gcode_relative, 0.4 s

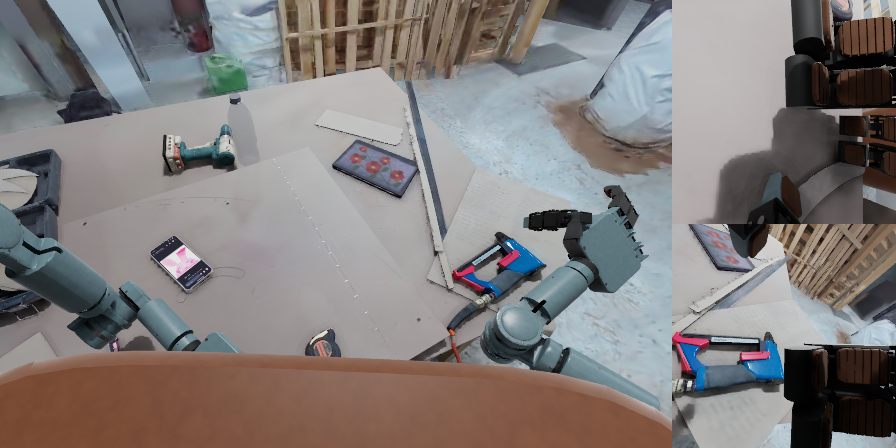R 464 -444 207, 63 23 -74, -26 96 8, 145, tips -79 -43 124, -125 -204 92, -100 -217 86, -14 -82 61, 5 -92 53. L 143 159 14, 12 -7 -99, -29 -96 4, 58, tips -75 72 109, -82 139 115, -59 152 113, -12 82 61, 8 92 53. Base. Camera 60 -2 688, 61 0 -79, 3 -100 3

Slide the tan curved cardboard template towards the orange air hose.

T1 G91 G1 X0.0 Y0.0 Z0.0 A0.0 B0.0 C0.0 S144.7
T2 G91 G1 X-20.9 Y3.8 Z1.1 A0.1 B0.1 C-9.5 S60.2
